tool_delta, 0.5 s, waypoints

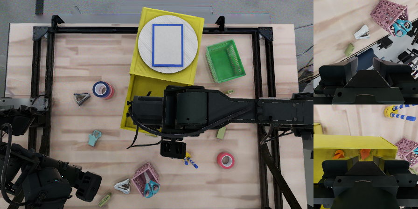R 50 519 -20, -7 98 -19, -10 -20 -98, 27. L -190 543 -200, 44 75 -50, 83 -55 -9, 30. Camera 699, 2 100 8, 100 -2 0

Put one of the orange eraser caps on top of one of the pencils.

R500498509500503501499 L500500500500500500501
